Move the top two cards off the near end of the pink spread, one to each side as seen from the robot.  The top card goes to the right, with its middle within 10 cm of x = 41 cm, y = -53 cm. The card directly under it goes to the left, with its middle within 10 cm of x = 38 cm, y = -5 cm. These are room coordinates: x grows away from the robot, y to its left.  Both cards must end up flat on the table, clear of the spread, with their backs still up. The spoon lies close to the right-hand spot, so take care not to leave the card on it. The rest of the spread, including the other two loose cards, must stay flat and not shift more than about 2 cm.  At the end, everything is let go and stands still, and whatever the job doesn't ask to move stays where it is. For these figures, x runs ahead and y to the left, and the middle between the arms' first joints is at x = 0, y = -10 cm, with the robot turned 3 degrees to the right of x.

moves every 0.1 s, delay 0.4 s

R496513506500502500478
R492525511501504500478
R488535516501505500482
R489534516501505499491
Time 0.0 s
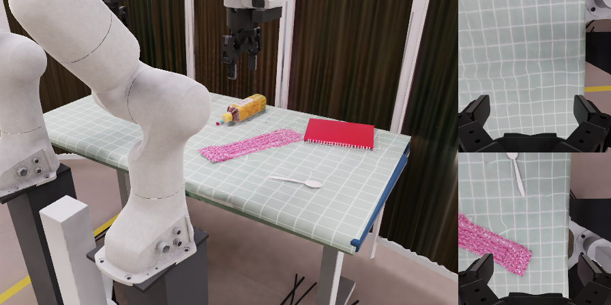C529 R507586499501600497443498418085e440501404 L408587574499600501440500420085e339501478

R490531515501505499500
R493520510500504500500
R493521510500504500500
R492524513501505500500
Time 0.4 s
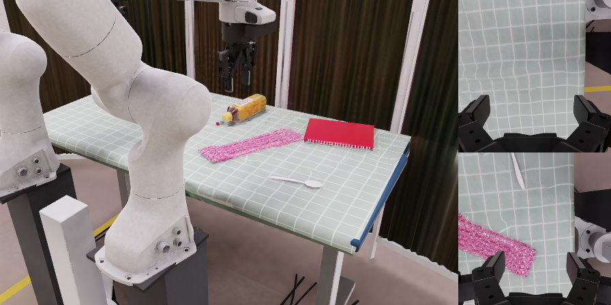C529 R504596503501600498438499421063e442500407 L408587574499600501440500420085e339501478

R488534516501505500500
R492524510
R494519510501503499500
R492523512501505499500
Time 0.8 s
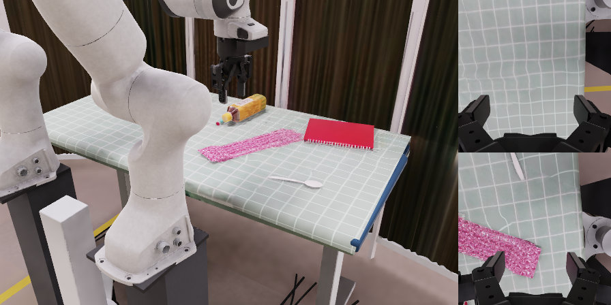C529 R501606508501600498433500426063e445497413 L408587574499600501440500420085e339501478

R487535515501505500500
R492525511500503500500
R495519511501503500500
R492522512501505499500
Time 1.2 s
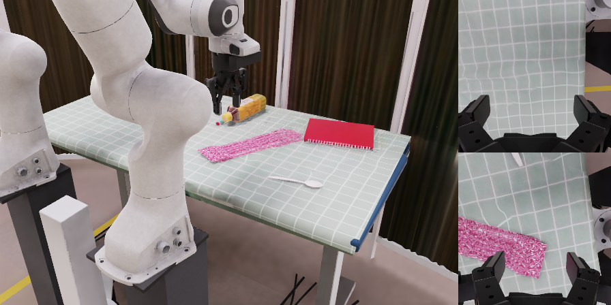C529 R497616512502600500429501430063e449495421 L408587574499600501440500420085e339501478

R488534515501505500500
R493525510500503500500
R497519510500503499500
R495519511500504499500
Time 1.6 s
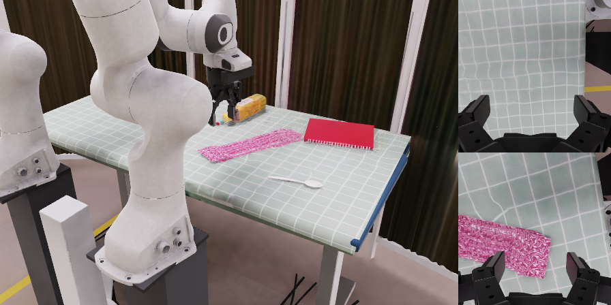C529 R493627518502600501424502435063e455493433 L408587574499600501440500420085e339501478

R490526512500504500500
R494522509501503500500
R499512507501502499500
R496510505500502499500
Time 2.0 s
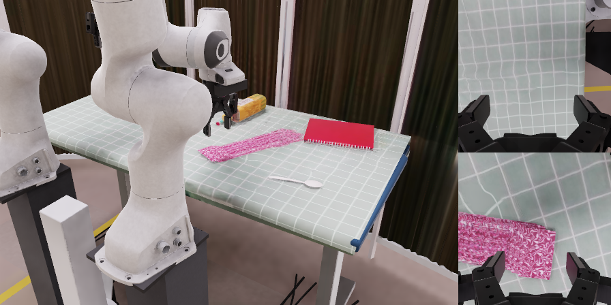C529 R490636522503600501421503439063e460493443 L408587574499600501440500420085e339501478

R496510505
R498509505500501500500
R499508504
R498507503500501500500
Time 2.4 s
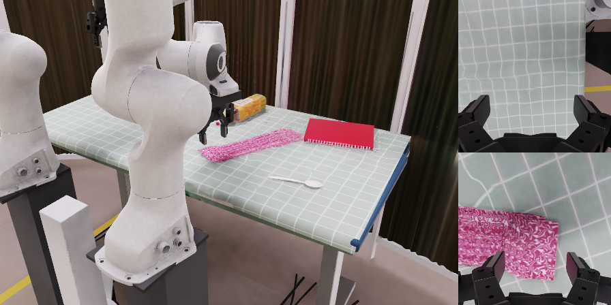C529 R487644525503600501418503442063e466495453 L408587574499600501440500420085e339501478

R498507503
R498507503500501500500
R499505502
R499503502
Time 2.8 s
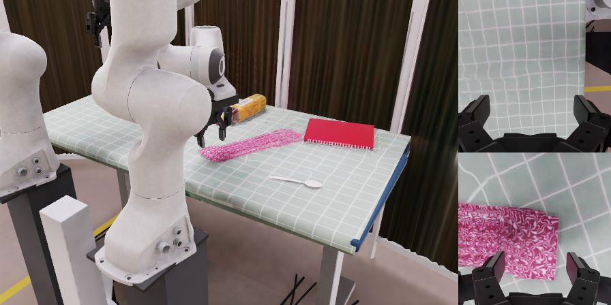C529 R486648527503600501418503443063e469496457 L408587574499600501440500420085e339501478

hold
hold
hold
hold
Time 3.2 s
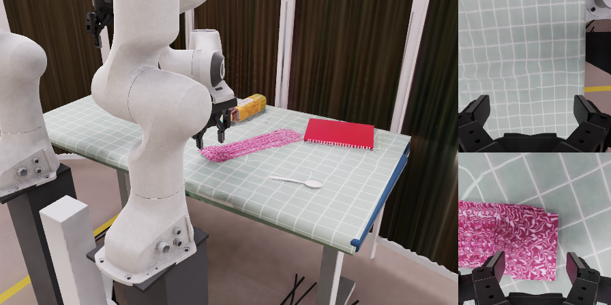C529 R486649527503600501417503444063e470497459 L408587574499600501440500420085e339501478

hold
hold
hold
hold
R503506498
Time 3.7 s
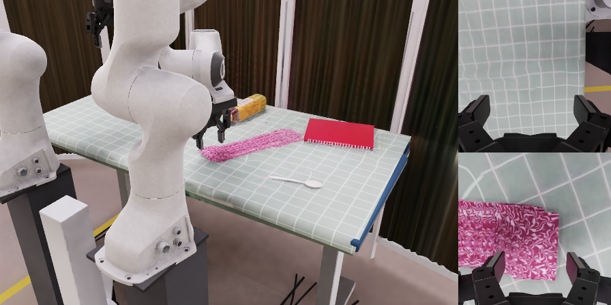C529 R486649527503600501417503444063e471497459 L408587574499600501440500420085e339501478

R506512496
R505515497
R501514500
R499506502
R499504501
R501503500
R500503500
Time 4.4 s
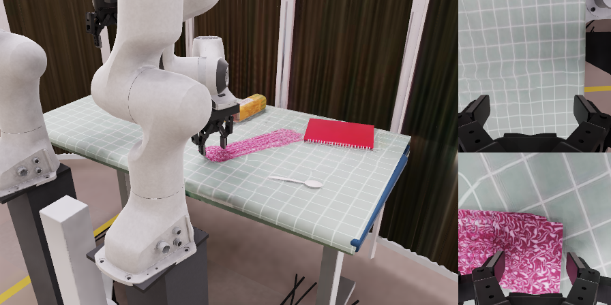C529 R488654526503600501417503444063e474499463 L408587574499600501440500420085e339501478

hold
hold
hold
R500500500501500500481
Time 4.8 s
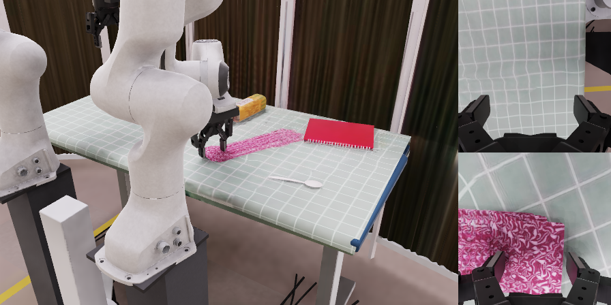C529 R487656526503600501417503444063e475500465 L408587574499600501440500420085e339501478

R500500500501500500481
R499501499500500500485
R498501498499500501492
R499501498499500501492
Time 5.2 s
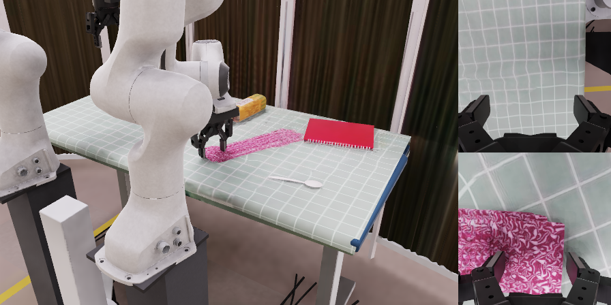C529 R487656527503600501417504444061e475500465 L408587574499600501440500420085e339501478

R499501498499500500492
R499498498
R499495498
R499491498
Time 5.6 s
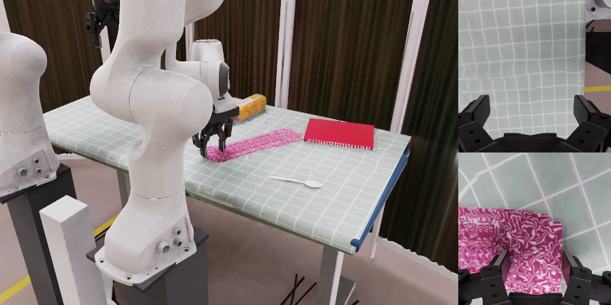C529 R488656527503600502417504444052e475500465 L408587574499600501440500420085e339501478

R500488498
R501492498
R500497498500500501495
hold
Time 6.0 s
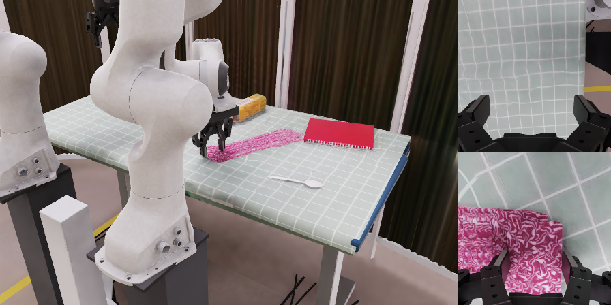C529 R487654527503600502417504444052e474500464 L408587574499600501440500420085e339501478

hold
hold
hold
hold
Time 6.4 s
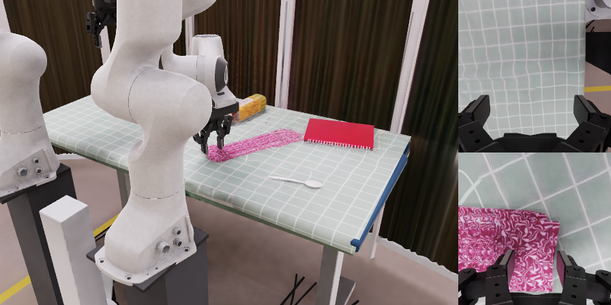C529 R487653527503600502417503444044e473499462 L408587574499600501440500420085e339501478

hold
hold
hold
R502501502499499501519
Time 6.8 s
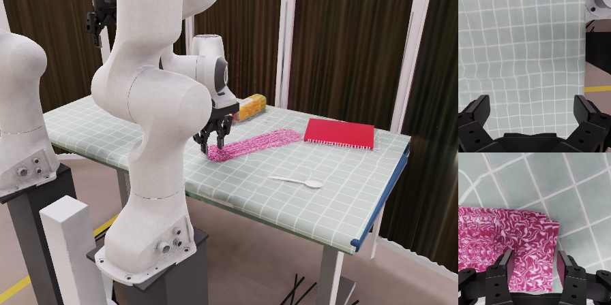C529 R487653527503600502417503444044e473499462 L408587574499600501440500420085e339501478

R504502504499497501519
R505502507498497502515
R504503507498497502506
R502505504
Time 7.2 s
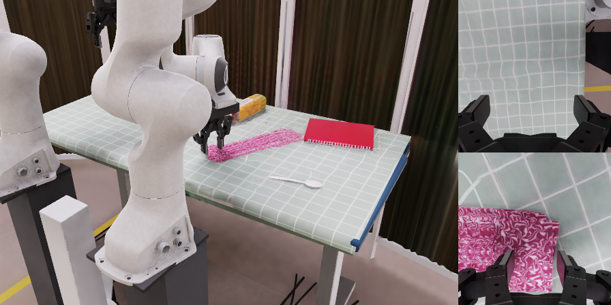C529 R487653527502600502417503444046e473499462 L408587574499600501440500420085e339501478

R501507501
R499507499
R500504500
R499501500
